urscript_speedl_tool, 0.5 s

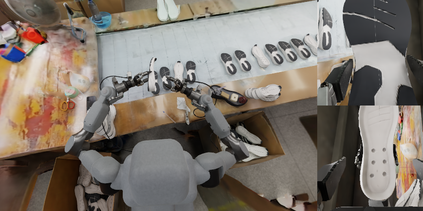R 40 844 510, -89 -10 44, -10 99 2, 91. L -55 837 547, 87 9 49, 10 -99 0, 71. Camera 1119, 0 93 37, 100 0 0

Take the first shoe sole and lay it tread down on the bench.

speedl(in_tool([-0.023, 0.007, 0.069, -0.01, 0.01, 0.01]), a=5) # right
rq_move(25) # right
speedl(in_tool([0.000, -0.002, 0.000, 0.00, 0.00, 0.00]), a=5) # left
rq_move(124) # left
